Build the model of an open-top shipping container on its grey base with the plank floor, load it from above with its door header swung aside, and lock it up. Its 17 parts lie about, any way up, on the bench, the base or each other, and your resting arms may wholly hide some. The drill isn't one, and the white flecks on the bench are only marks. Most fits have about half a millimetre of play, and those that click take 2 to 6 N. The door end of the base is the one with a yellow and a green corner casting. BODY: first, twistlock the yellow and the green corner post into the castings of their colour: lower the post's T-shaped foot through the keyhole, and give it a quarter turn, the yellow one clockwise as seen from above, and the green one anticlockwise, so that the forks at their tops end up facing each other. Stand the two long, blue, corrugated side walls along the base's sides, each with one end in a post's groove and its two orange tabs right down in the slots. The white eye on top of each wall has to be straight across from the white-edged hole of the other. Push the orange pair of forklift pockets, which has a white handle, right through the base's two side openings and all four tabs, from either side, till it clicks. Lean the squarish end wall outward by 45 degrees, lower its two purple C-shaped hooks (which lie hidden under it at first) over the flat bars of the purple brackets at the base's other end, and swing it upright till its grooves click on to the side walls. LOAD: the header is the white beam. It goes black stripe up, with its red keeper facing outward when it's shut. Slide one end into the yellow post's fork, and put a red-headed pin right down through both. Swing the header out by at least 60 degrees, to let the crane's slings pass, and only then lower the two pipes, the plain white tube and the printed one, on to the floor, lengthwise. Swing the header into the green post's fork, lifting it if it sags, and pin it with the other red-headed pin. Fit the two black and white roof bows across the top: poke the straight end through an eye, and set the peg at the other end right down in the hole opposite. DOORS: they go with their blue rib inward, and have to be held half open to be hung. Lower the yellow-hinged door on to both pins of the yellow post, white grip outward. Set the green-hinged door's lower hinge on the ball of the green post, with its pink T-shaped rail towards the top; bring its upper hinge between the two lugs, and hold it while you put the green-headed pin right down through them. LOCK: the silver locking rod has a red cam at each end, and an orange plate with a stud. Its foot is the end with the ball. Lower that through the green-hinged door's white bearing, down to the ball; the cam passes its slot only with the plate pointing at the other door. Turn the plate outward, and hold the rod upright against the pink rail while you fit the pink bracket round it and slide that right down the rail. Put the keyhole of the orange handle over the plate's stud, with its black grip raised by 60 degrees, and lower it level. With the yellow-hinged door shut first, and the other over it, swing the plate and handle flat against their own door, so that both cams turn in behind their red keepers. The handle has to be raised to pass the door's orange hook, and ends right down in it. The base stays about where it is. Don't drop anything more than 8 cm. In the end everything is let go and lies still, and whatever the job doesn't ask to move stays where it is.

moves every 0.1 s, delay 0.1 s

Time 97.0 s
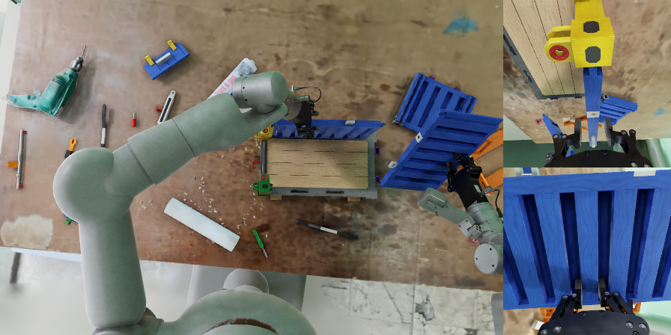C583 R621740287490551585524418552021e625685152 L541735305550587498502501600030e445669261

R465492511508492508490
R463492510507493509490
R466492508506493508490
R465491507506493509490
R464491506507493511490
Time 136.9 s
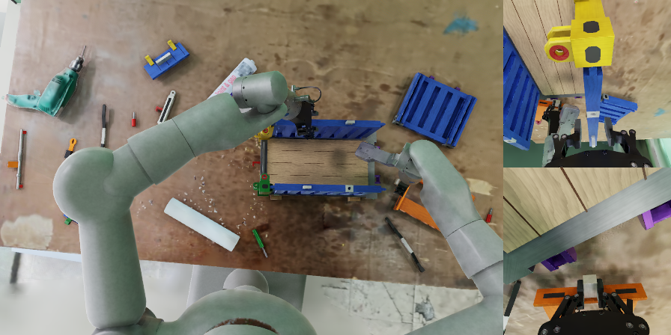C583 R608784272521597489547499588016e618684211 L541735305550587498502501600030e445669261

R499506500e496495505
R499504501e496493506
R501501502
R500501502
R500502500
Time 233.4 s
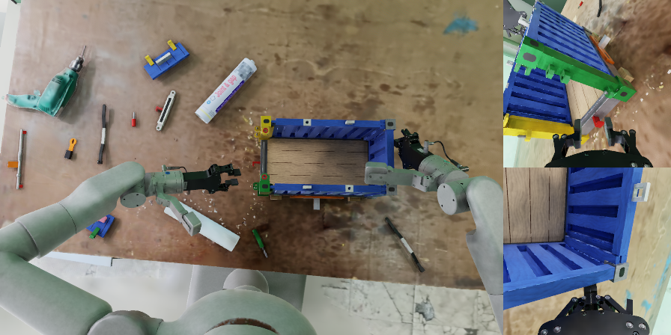C583 R591740294483584552487446583000e627679183 L495763274593533512480579442031e384694228

R505481489
R505479490
R505486494
R505492498
R505497499
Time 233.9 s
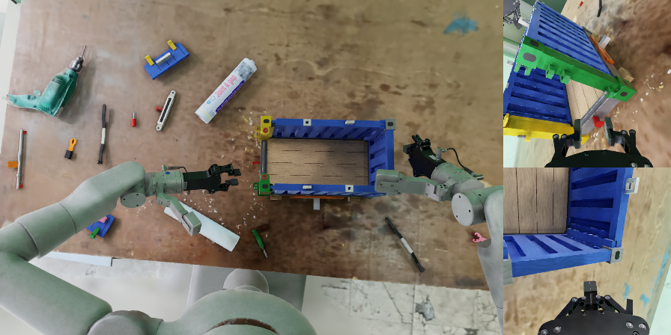C583 R593733290482584552487446583000e628681178 L495763274593533512480579442031e384694228

R507497499
R508498499
R505498499
R503499500
hold
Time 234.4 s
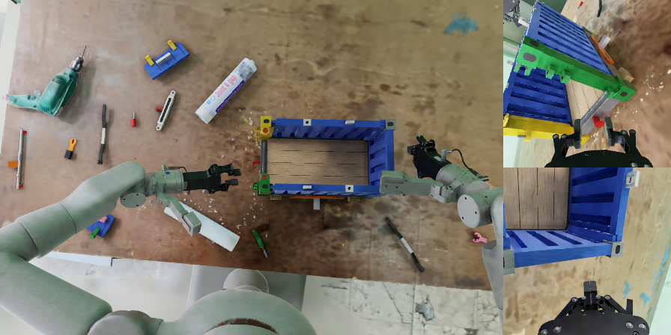C583 R595732290482583552488445583000e628681178 L495763274593533512480579442031e384694228

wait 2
R501507505
R501514510500501500500
R500513506
R499513504
R498513506
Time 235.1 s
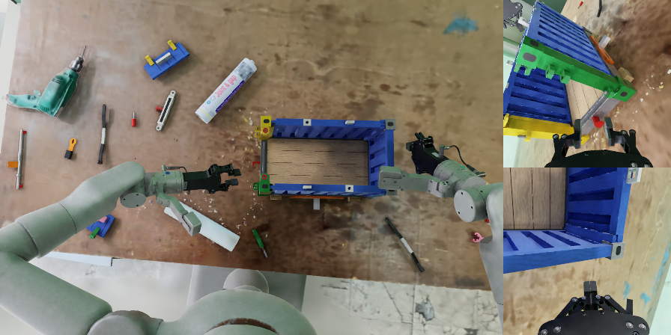C583 R595736293483583553488445582000e628680180 L495763274593533512480579442031e384694228

R498514505
R499509503
R496506502
R494504501
R493504500
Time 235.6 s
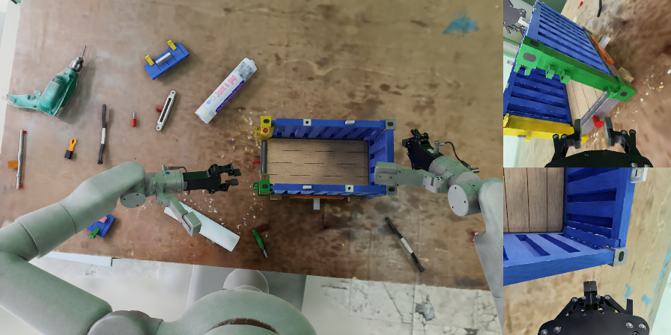C583 R594739295483583553488445583000e627679182 L495763274593533512480579442031e384694228

R493504500
R492504500
R494503500
R496502500
R497502500
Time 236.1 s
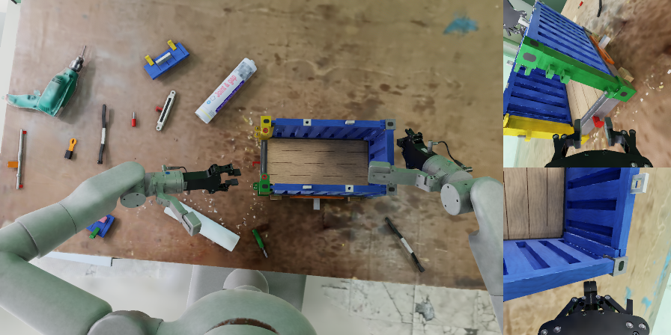C583 R591740295483583553488445583000e627679183 L495763274593533512480579442031e384694228

R497502499
R498502499
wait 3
R499501500
R498501500
R498501500
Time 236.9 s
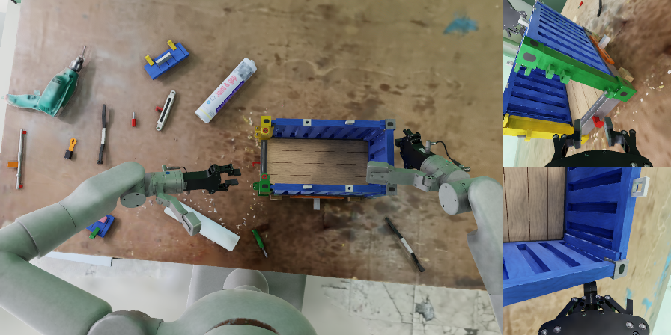C583 R591740295483583553488445583000e627678184 L495763274593533512480579442031e384694228

R497500499
R497500499
R497500500
R497500500
R497500500
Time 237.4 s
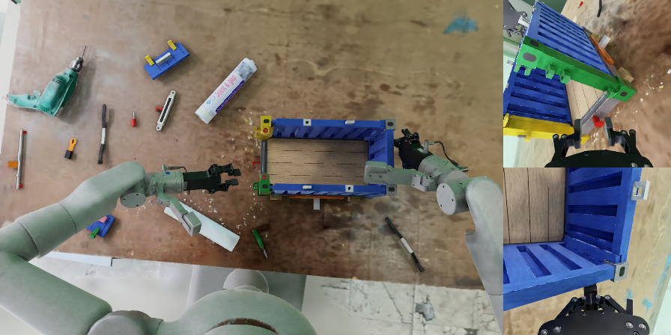C583 R589740295483583553488445583000e627678184 L495763274593533512480579442031e384694228

R497500500
R497500500
R497500500
R497499500
R496499500
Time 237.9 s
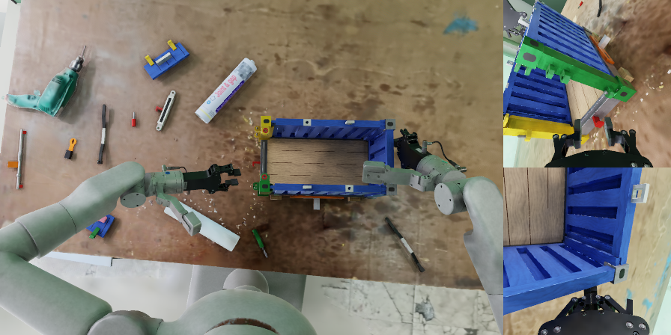C583 R589741295483583553489445583000e627678185 L495763274593533512480579442031e384694228

R496499500
R495499500
R494499500500500500500
R494499500
R494499499
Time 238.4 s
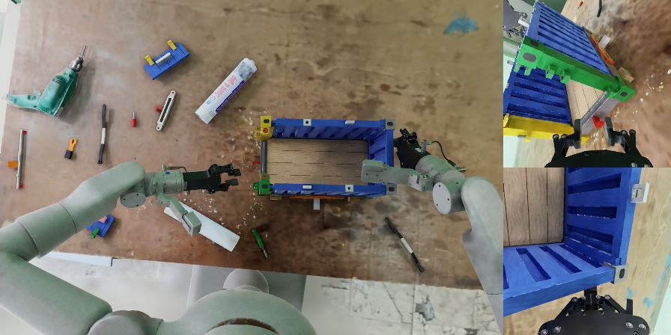C583 R589741295485584553490446583000e627678185 L495763274593533512480579442031e384693228

R494499499
R495499499
R495499499
R494499499
R494499499
R495499499
R501499499500497501500 L491506509505502505500
R507498498500496501500 L483512519510504510500
R508491494 L480511525512504512500
R508484491 L481509523512504512500
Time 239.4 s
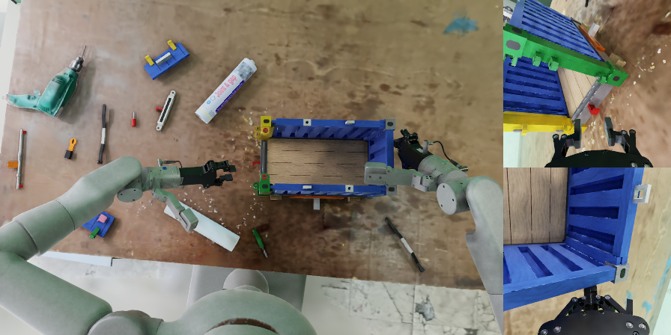C583 R590740294482584551487446583000e627678183 L489768280590543512468581452031e384693228

R505479490 L482508521512505513500
R504478491 L483508521512505513500
R494474497498503506500 L484506521512505512500
R484469502495505512500 L483506519512505512500
R489478505497503508500 L490503512507503507500
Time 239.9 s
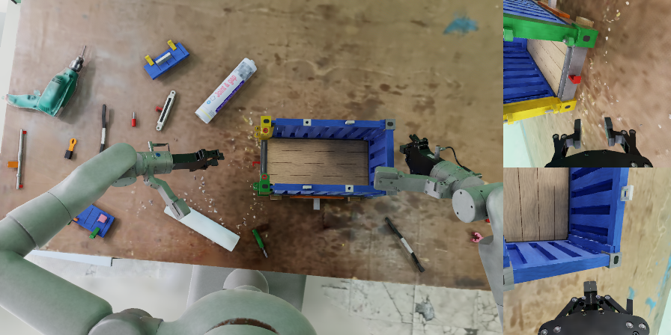C583 R588729290476584548495450586000e627678181 L480773289579560515445579473031e385690229

R483484505497502507500 L491502512506503507500
R472486503495503511500 L488504514508505510500
R478488503496502508500 L491501512507504508500
R477493502496502508500 L491501511507504508500
R469493501494503511500 L488503513509505510500
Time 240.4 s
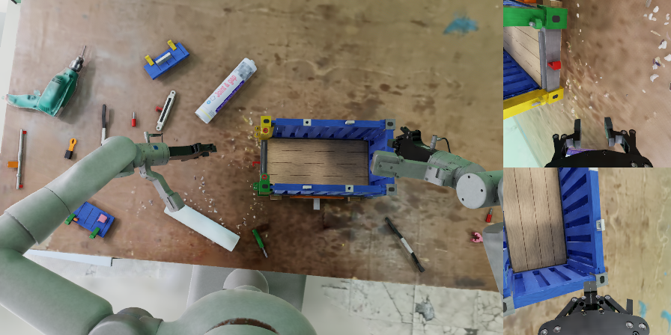C583 R576723292463583543508457590000e625674187 L474775295570570517431572487031e386689231

R475495501495502508500 L491501512507503507500
R475497501495502508500e498501513 L490500513507504508500
R468497501493503512500e497502515 L486502516509506511500
R478500500495502508500 L491499512506504507500
R480500500494502507500 L491499512507503508500
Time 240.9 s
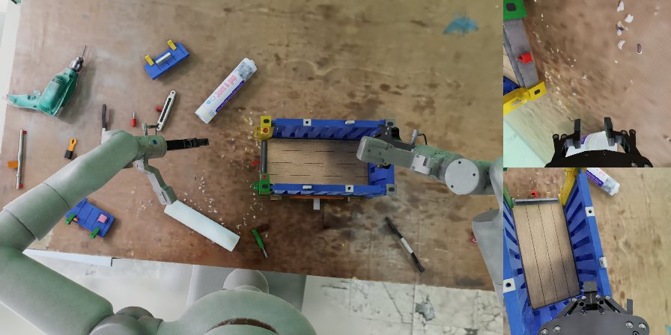C583 R564722292453580537518468593000e624673192 L469776300561576521422563500031e387687232

R472496499492504512500 L486501516509505512500
R470496499491504513500 L484499519510506513500
R473496498490504512500 L483499520510506513500
R475493499490504513500 L482499521510506513500
R477491499491504513500 L481499521510506513500
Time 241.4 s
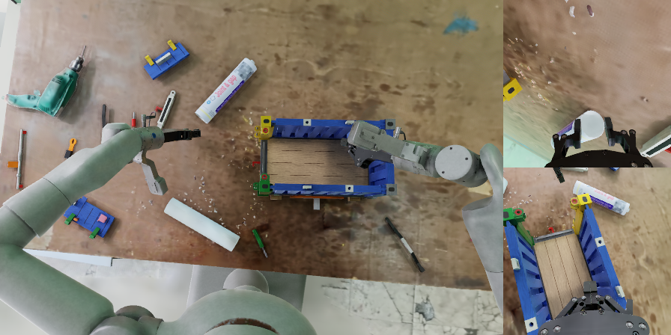C583 R550719290438573528530489595000e623673197 L461776309545584529411542518031e389685234

R488496500495503507500 L479497522510506514500
R497499500 L479497523509505514500
L479496523509504513500
L481496520508504512500
L485496516506503509500
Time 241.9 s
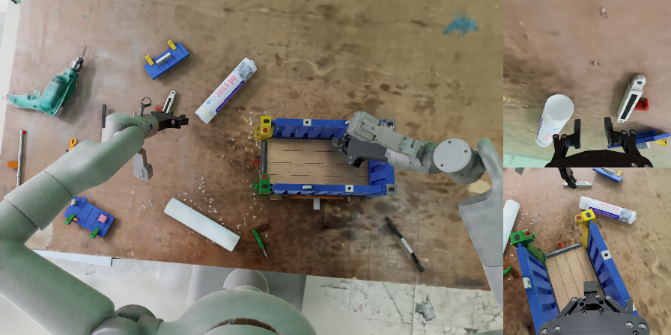C583 R547718290434571526533496594000e622673199 L450775320528587540406516531031e391683236

L488496513504502507500
L489498510503501506500e500503501
L491498508503501505500e500504501
L493499506502501503500
L494499505501500503500
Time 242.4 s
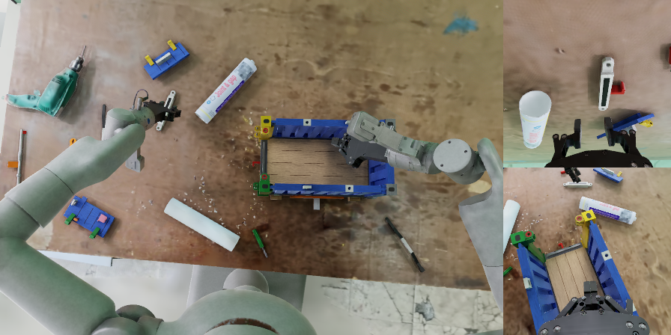C583 R547718290434570526532496594000e622673199 L445773325521587544406505534031e391683237

L495499505501500503500
L496498505502501503500
L494498505502501503500
L495499505502500503500
L497499503
